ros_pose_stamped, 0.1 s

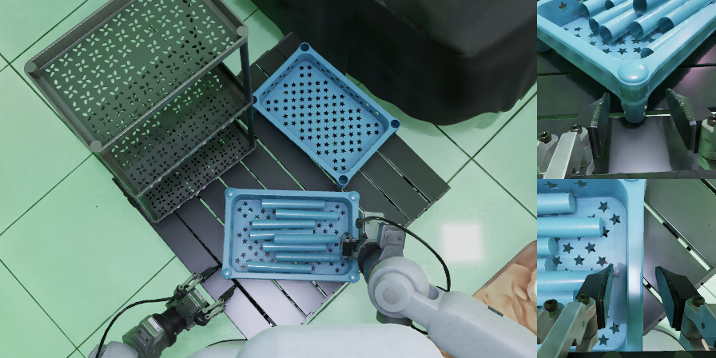R 294 -131 55, 38 7 -92, -4 -99 -10, 38. L 217 130 25, 59 -64 -49, -73 -68 1, 46. Camera 103 47 1340, 24 0 -97, -1 -100 0
right_pose: {position: {x: 0.2941, y: -0.1315, z: 0.0549}, orientation: {x: -0.980, y: 0.029, z: -0.194, w: 0.044}}
right_gripper: {position: 0.0380}
left_pose: {position: {x: 0.2168, y: 0.1302, z: 0.0248}, orientation: {x: 0.791, y: -0.344, z: 0.462, w: 0.205}}
left_gripper: {position: 0.0459}

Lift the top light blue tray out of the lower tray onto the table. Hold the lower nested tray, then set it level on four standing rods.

right_pose: {position: {x: 0.2937, y: -0.1315, z: 0.0518}, orientation: {x: -0.980, y: 0.029, z: -0.190, w: 0.043}}
right_gripper: {position: 0.0000}
left_pose: {position: {x: 0.2186, y: 0.1293, z: 0.0235}, orientation: {x: 0.790, y: -0.345, z: 0.464, w: 0.204}}
left_gripper: {position: 0.0010}
